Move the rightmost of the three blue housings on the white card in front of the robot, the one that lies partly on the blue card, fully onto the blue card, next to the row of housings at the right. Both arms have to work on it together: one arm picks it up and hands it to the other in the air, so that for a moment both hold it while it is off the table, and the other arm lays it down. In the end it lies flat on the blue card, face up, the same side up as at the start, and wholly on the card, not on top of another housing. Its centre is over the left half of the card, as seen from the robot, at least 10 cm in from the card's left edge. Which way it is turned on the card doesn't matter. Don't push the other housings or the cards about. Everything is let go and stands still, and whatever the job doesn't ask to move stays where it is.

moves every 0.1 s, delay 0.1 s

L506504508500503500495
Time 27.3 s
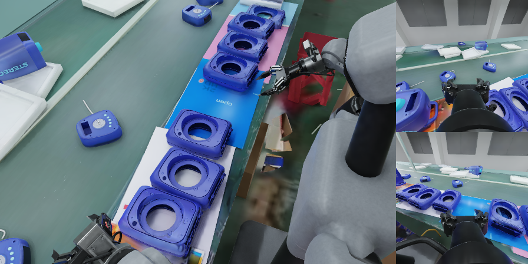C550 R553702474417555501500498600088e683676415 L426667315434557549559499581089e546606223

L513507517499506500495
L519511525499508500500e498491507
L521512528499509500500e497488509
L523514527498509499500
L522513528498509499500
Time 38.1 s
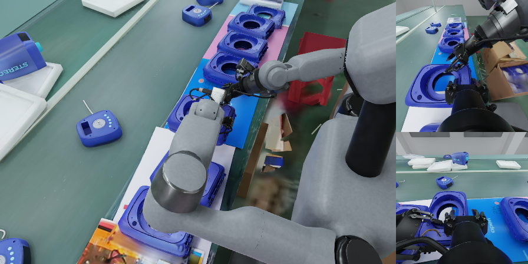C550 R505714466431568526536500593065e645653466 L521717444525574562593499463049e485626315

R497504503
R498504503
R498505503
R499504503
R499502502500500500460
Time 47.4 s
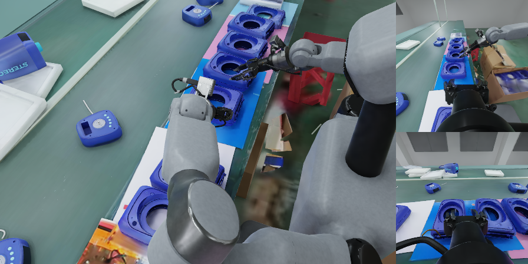C550 R531707500424558530536500593060e671652444 L513682426528566570593499463079e494604287

hold
hold
hold
hold
hold
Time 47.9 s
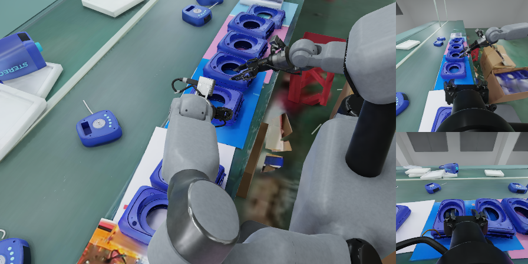C550 R531707500424558530536500593060e671652444 L513682426528566570593499463079e494604287

done
